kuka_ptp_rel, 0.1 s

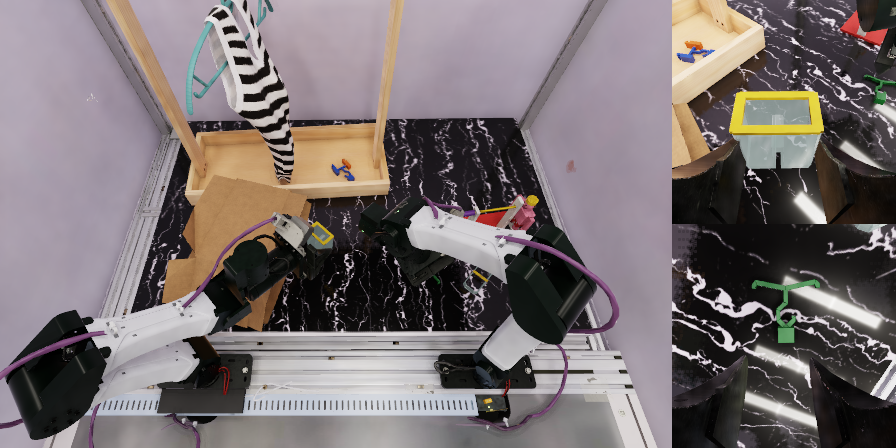R joints 44 96 65 -71 31 112, 224 -169 79, 23 -48 -85, -91 -41 -2, 49. L joints -47 61 18 34 -1 0, 246 56 158, 69 -70 -16, -71 -70 0, 54. Camera -118 7 853, 51 2 -86, 0 -100 -2

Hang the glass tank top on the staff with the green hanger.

R: PTP_REL {A1 0.20, A2 0.10, A3 -0.30, A4 0.34, A5 0.02, A6 0.14}
R: GRIP(48.4)
L: PTP_REL {A1 -0.04, A2 -0.05, A3 -0.01, A4 -0.07, A5 -0.02, A6 -0.05}
L: GRIP(13.9)
